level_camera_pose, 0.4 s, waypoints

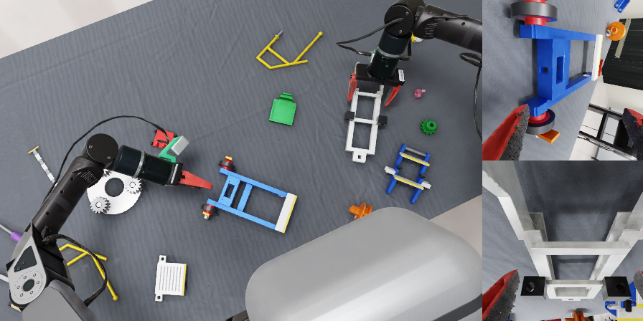R 328 866 372, -3 91 -41, 98 -5 -18, 89. L -96 832 141, 84 50 -20, 48 -86 -16, 69. Camera 923, 0 97 23, 100 0 0
R582717343497591459598495482089 L476708285584550480548414484069

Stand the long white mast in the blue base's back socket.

R582724339497591459598495482090 L476708285584550480547413484069
